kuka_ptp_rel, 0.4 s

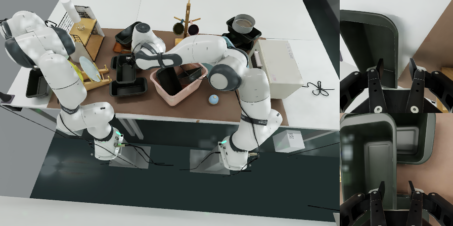R joints 41 38 20 -80 -12 134 54, 426 266 119, 11 31 -94, 18 -94 -29, 46. L joints 17 24 24 -101 14 113 17, 380 885 89, -41 16 -90, 28 -91 -29, 49. Camera -272 -10 951, 41 3 -91, 8 -100 1

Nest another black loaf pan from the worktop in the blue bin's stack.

R: PTP_REL {A1 0.30, A2 1.34, A3 -0.15, A4 1.06, A5 -0.06, A6 0.10, A7 -0.13}
R: GRIP(36.3)
